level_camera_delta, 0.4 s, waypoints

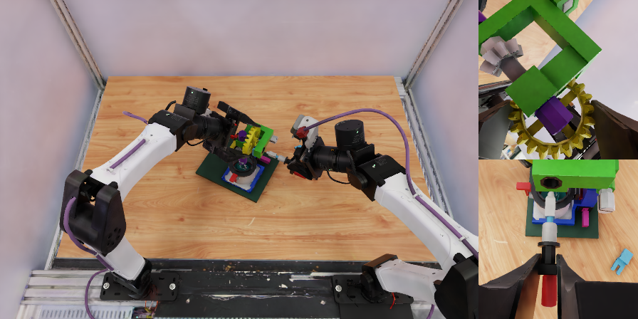R 122 748 442, -76 49 43, 47 -5 88, 18. L 12 729 503, 71 64 30, 35 -69 63, 80. Camera 954, -2 86 52, 100 2 0

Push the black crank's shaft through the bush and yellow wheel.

R500500500500500500487 L500515501500500500486
